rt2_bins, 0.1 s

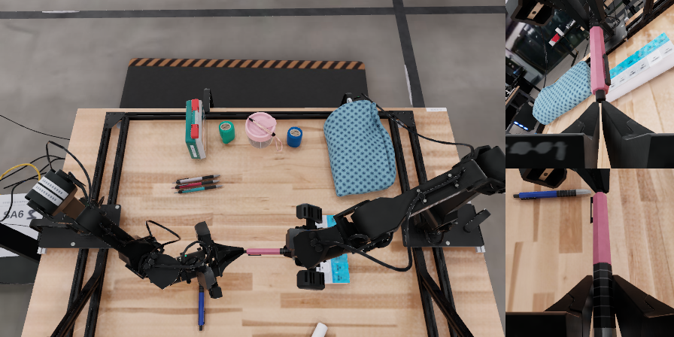R -110 -68 186, 5 59 -81, 100 -4 3, 13. L -103 50 151, 31 -94 -14, -71 -13 -69, 0. Camera -305 5 1044, 43 1 -90, 0 -100 -1

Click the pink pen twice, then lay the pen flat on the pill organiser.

0 128 128 128 128 128 128 255 129 129 128 128 128 128 255
